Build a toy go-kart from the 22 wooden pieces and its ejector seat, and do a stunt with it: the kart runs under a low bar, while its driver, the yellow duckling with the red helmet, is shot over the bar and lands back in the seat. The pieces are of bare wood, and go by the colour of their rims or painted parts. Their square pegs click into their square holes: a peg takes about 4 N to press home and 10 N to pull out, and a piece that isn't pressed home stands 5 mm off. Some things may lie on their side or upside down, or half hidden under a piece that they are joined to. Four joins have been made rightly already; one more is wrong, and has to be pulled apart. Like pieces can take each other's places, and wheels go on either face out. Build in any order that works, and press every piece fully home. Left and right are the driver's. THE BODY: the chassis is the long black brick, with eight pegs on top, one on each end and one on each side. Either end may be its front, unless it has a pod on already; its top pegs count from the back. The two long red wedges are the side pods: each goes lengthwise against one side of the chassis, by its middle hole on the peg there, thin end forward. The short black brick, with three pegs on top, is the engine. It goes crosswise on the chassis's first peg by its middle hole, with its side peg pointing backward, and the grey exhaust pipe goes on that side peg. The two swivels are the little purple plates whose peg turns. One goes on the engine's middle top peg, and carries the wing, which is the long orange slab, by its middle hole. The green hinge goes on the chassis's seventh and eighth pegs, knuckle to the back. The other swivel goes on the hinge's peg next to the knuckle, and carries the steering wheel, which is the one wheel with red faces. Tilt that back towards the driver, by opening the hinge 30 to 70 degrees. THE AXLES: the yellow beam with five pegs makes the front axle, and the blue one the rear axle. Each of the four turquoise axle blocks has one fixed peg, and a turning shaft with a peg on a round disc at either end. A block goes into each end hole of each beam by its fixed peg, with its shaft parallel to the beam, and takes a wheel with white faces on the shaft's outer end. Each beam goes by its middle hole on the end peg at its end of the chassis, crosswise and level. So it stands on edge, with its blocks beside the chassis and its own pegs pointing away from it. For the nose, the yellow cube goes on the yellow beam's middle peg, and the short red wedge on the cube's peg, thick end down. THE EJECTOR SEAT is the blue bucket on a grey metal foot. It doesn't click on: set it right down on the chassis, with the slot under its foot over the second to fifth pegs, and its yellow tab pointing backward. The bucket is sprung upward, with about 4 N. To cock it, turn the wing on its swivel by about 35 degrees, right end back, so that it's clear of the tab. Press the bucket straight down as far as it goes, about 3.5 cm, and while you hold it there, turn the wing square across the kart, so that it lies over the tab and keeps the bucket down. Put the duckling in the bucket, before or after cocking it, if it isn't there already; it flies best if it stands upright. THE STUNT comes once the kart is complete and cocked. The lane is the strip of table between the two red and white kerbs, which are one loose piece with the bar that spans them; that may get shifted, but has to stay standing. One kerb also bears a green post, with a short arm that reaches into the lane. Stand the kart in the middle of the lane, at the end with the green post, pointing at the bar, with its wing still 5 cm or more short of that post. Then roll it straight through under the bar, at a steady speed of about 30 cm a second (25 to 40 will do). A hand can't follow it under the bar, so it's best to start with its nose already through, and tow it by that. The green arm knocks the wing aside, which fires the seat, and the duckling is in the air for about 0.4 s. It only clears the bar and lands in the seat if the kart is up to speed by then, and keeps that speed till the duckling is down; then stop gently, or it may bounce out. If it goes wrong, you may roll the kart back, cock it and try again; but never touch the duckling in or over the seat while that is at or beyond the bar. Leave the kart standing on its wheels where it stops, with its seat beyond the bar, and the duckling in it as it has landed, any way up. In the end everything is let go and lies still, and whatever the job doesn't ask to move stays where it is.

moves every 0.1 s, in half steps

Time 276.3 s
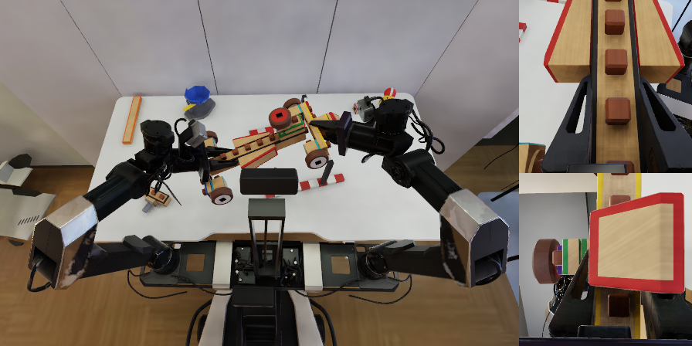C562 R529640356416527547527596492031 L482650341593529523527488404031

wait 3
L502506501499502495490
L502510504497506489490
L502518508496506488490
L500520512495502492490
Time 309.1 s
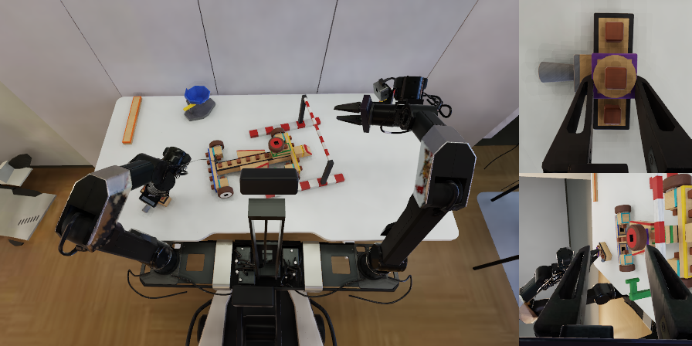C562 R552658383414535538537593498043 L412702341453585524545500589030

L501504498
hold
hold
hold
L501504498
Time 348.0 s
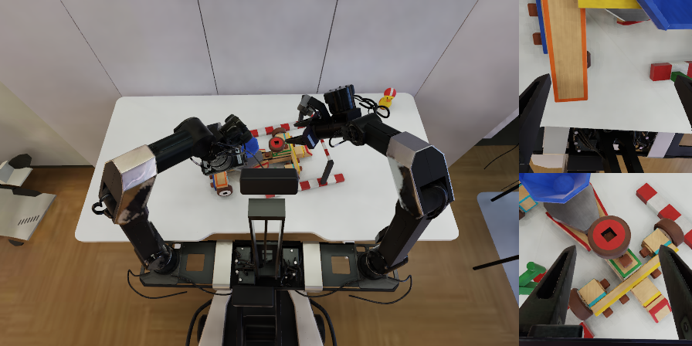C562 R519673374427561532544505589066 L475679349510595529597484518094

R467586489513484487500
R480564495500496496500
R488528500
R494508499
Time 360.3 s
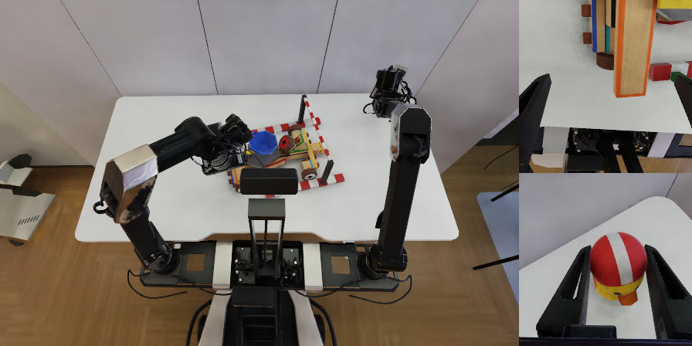C562 R617695438548550571583500444041 L475679349510595529597484518094

R503504499500500500460
R501504498498500499460
hold
hold
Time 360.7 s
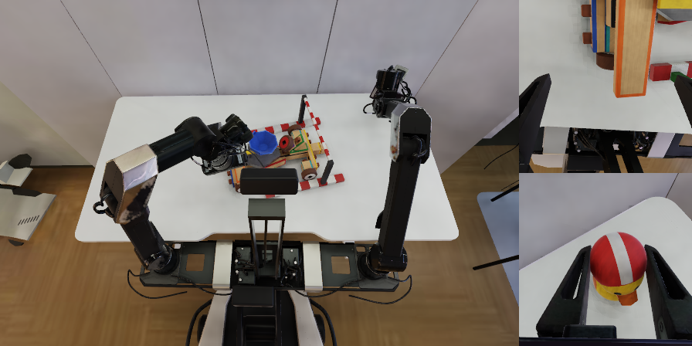C562 R617695438548550571583500444041 L475679349510595529597484518094

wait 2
R500484500
R500466500
R474432494497488501490
R447400487499476502490
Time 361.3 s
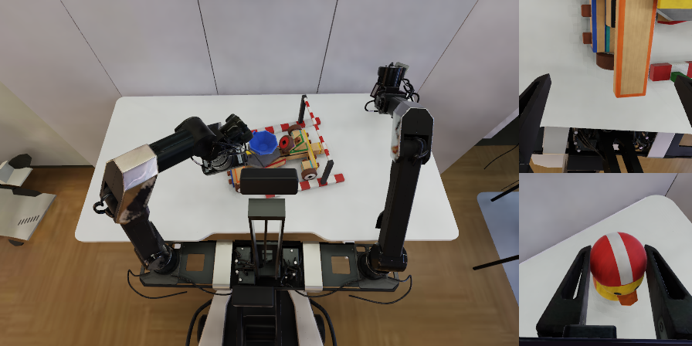C562 R615690436545554571585498448041 L475679349510595529597484518094

R411388477499464502490
R385400471497454501490
R371422463496448500490
R371432458496448500490
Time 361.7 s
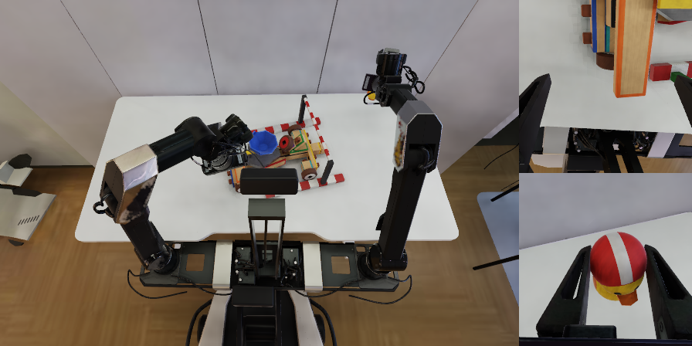C562 R595673430520557580597497477041 L475679349510595529597484518094

R373440452495448501490
R371442451495446501490
R371446446496446500490
R370446445498446499490
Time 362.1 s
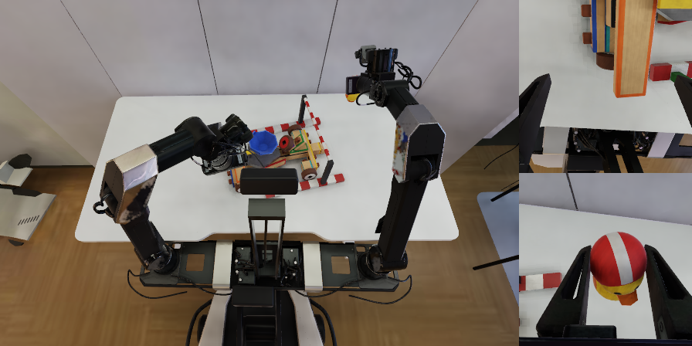C562 R573665422494561579599497510041 L475679349510595529597484518094

R370452441499446502490
R369456438501446503490
R372464433501444503490
R372470430501444503490
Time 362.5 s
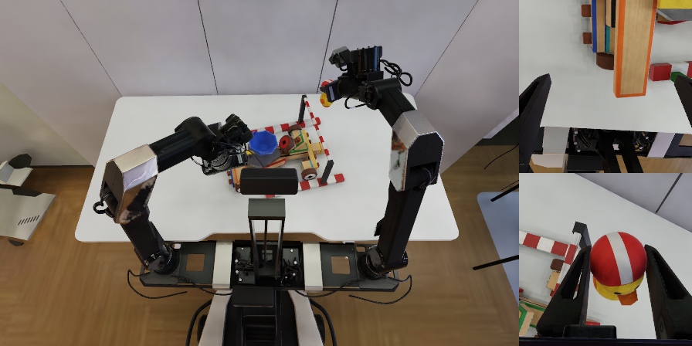C562 R545658409461562568586499551041 L475679349510595529597484518094

R373476429502444504490
R372480426502444504490
R375488421502444504490
R376492419503442507490
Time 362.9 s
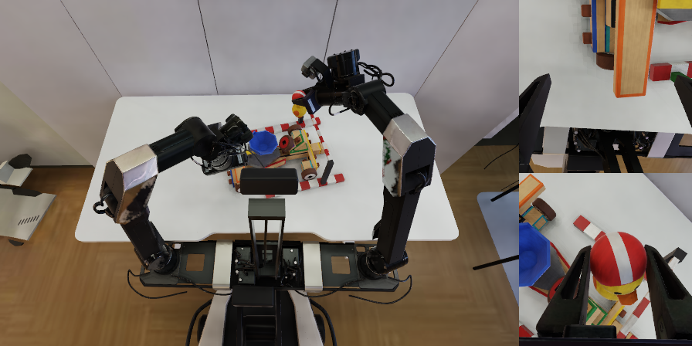C562 R521655394436559549560500580041 L475679349510595529597484518094

R378502416503442507490
R381510415503444507490
R395534423502450508490
R410552432502456508490
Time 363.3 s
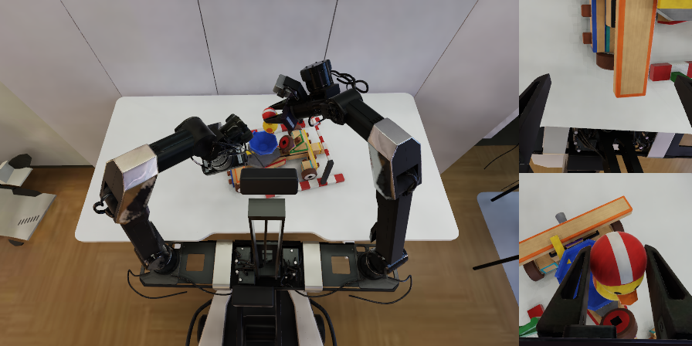C562 R500658379419554524527499596041 L475679349510595529597484518094

R450560459499476502490
R481552482498492499490
R496526495
R499508497
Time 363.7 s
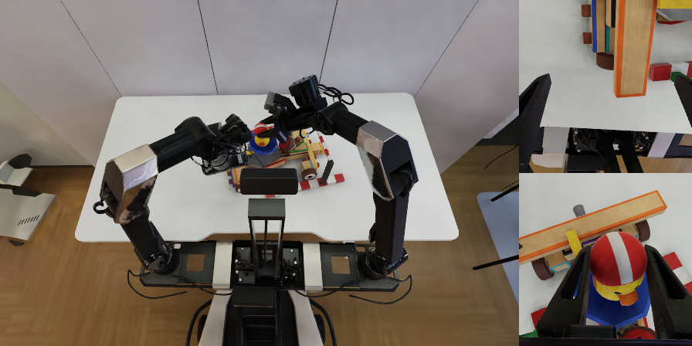C562 R496667375418554517520500598041 L475679349510595529597484518094

R499496497
R499494497
R499494497
R498494499
R498496499
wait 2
R504508500
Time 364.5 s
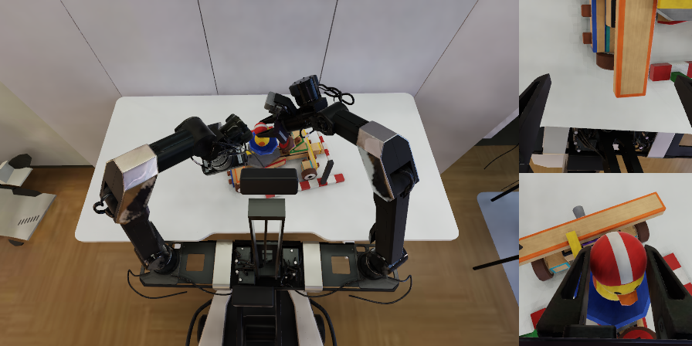C562 R496666375417554517520500598041 L475679349510595529597484518094

R506516501500496500490
R505516499
R503518502
R502522501
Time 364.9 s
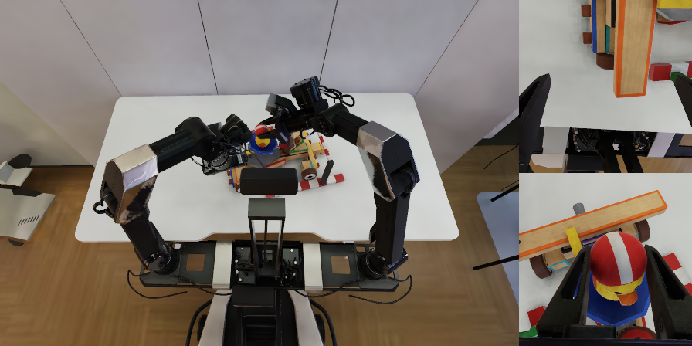C562 R496668375417553516519499598041 L475679349510595529597484518094

R502522501
R502520501
R500518500
R500516500
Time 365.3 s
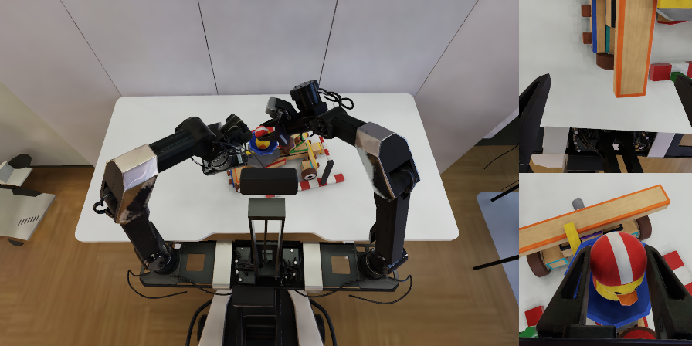C562 R496670375417553516519499598041 L475679349510595529597484518094

R500516500
R499510502
R499508502
R499506502
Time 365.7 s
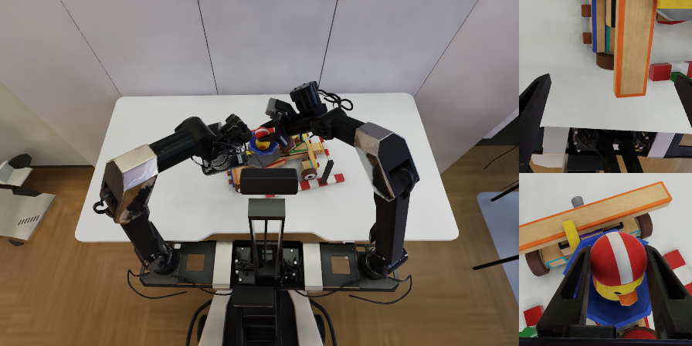C562 R496672375417553516519499598041 L475679349510595529597484518094

R500506500
R500506500
R500506500
R500504500
R500504500
R500504500
R500504500
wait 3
L520516505502500497460
L540530510503498495460
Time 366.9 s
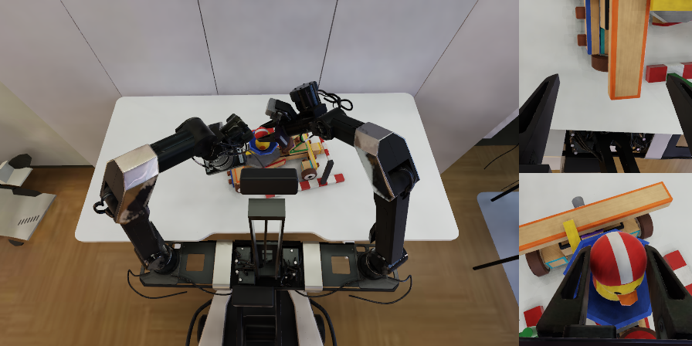C562 R496672375417553516518499598041 L476679350511595530597483518082

L539540509500500496460
L525540505498500499478
L509536501499500502491
L504536498
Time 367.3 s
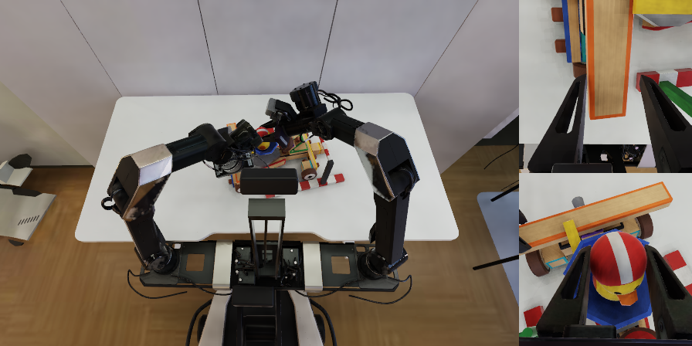C562 R496672375417553516518499598041 L482686351513594530596481518041

L501532498
L499526497
L492516498500510500500
L486508496500520500500
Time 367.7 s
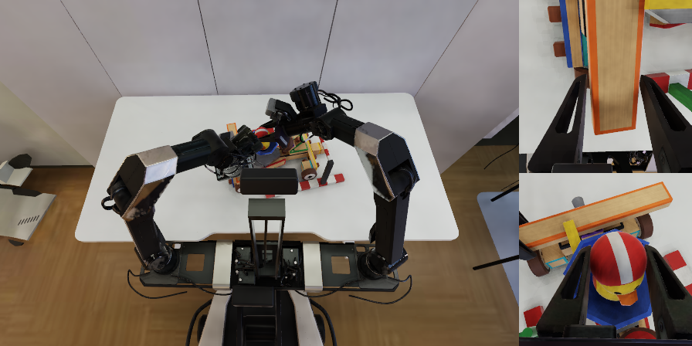C562 R496672375417553516518499598041 L481691351514595529597482513041

L473500498501534498500
L465496500501544498500
L459496503501546498500
L459496506501544498500
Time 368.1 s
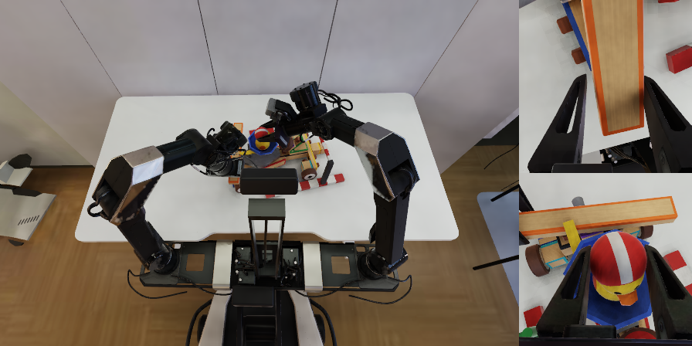C562 R496672375417553516518499598041 L476691351523595522596482480041

L459496510503544499500
L460498513503544499500
L467500513501534498500
L473500510500524500500
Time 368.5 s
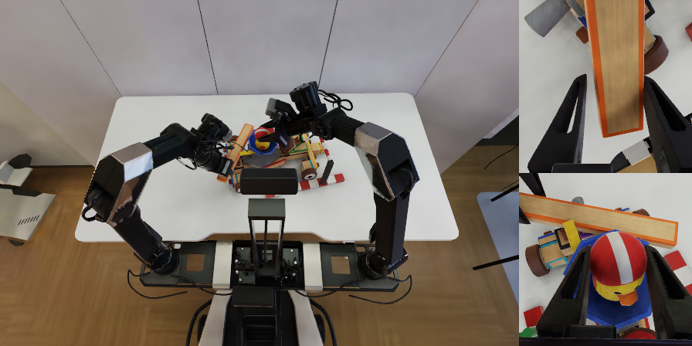C562 R496672375417553516518499598041 L470691353529594516586481452041

L485500505500512500500
L492500502
hold
hold
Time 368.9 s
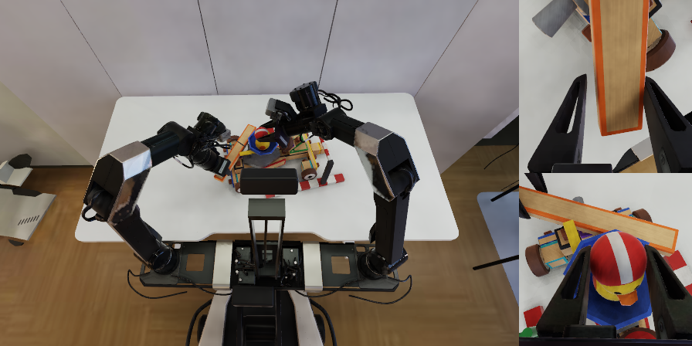C562 R496672375417553516518499598041 L469691353530594515584481450041

hold
R504526498494502494490
R508546495489502491490
R511556493488502488490
R510546492489502491490
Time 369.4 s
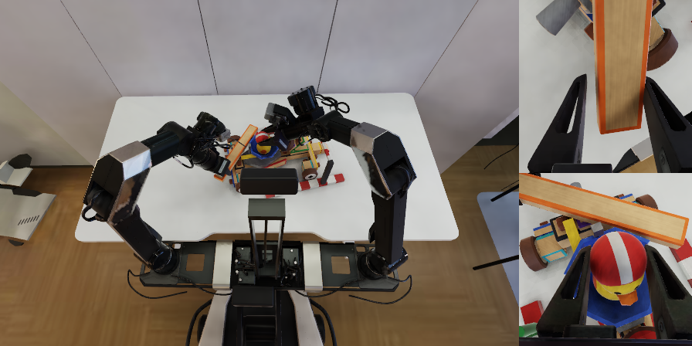C562 R497678375420558515520502598041 L468691353530594515584481450041

R505534491493500496490
R502530492
R502530492
R504528493
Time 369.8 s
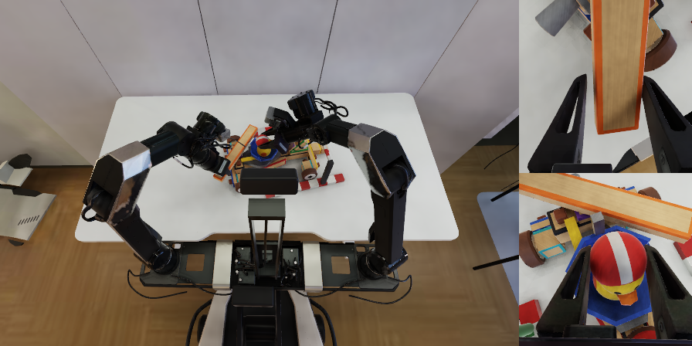C562 R497681375419557515519502598041 L468691353530594515584481450041

R506532494493502496490
R506538494494502494490
R506542494492502493490
R508546495492502493490
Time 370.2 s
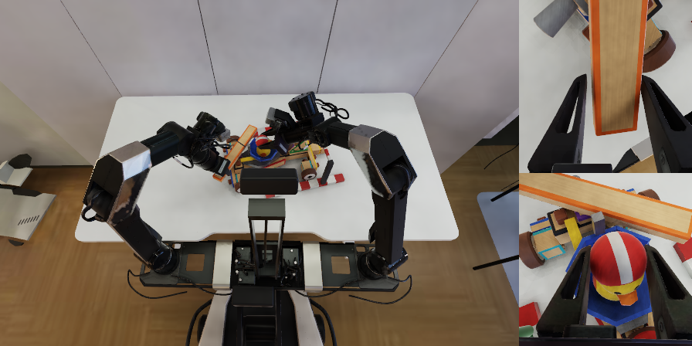C562 R496681375418555515519501598041 L468691353530594515584481450041

R509550496491502492490
R510548494490502489490
R512548496488502488490
R512548496488504488490
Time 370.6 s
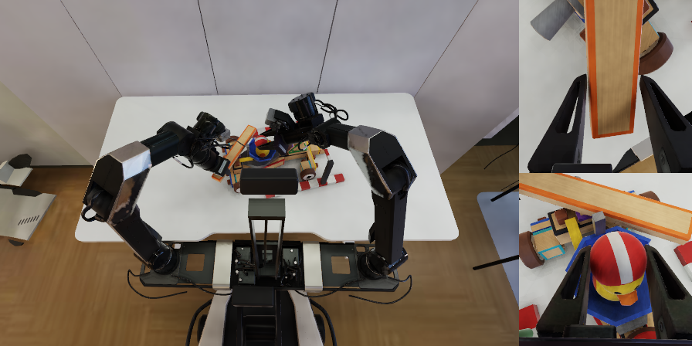C562 R496681374417554515518500598041 L468691353530594515584481450041

R512548496488504488490
R512548496488504488490
R512548496488504488490
R512548496488502488490
R512548496488504488490
R512548496488504488490 L508500498500488500500
R512548496488504488490 L515500495498478499500
R512548496488502488490 L528500489500464500500
R512548496488502488490 L535500488500452500500
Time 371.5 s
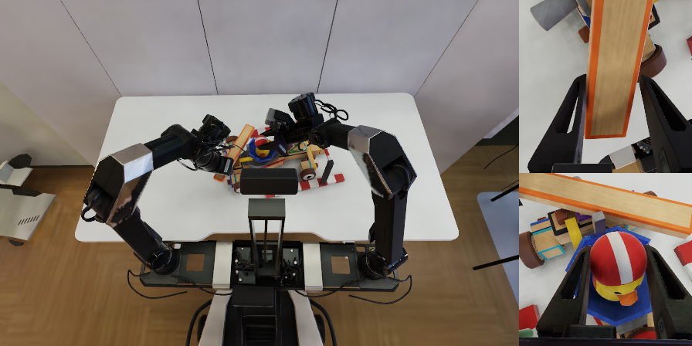C562 R496681374417554515518500598041 L471691353526594520594481471041

R512548496488504488490 L544498489500452500500
R512548496488504488490 L544498493500452500500
R512548496488504488490 L545500499499452502500
R512548496488504488490 L544502501499452502500
